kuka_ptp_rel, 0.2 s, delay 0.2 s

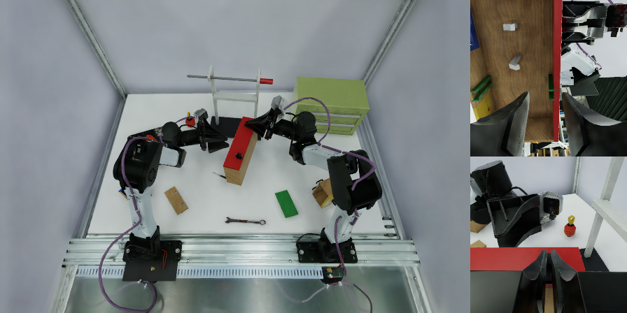R joints 17 102 54 59 -54 10, 391 -34 237, 31 94 11, 95 -31 0, 7. L joints -13 118 53 78 70 -105, 347 54 195, 12 -99 9, 2 9 100, 40. Camera -174 2 951, 51 1 -86, 1 -100 -1

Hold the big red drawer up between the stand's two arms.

R: PTP_REL {A1 -0.26, A2 0.95, A3 1.13, A4 0.16, A5 -0.50, A6 0.44}
R: GRIP(0.0)
L: PTP_REL {A1 -0.05, A2 -0.10, A3 0.11, A4 -0.17, A5 0.00, A6 0.03}
L: GRIP(40.8)
